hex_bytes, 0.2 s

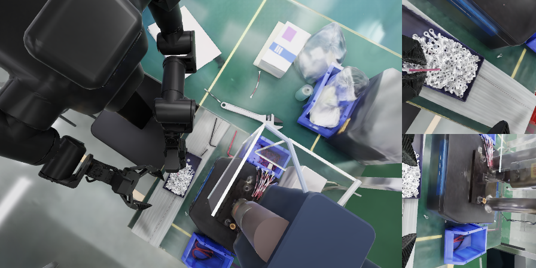R -144 862 -83, 73 57 -36, -43 -1 -90, 95. L -98 981 17, 0 87 -50, -100 0 0, 11. Camera 1038, 0 99 16, 100 0 0

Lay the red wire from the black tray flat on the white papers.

8008008008008008000007F28198167F68027FBDE3
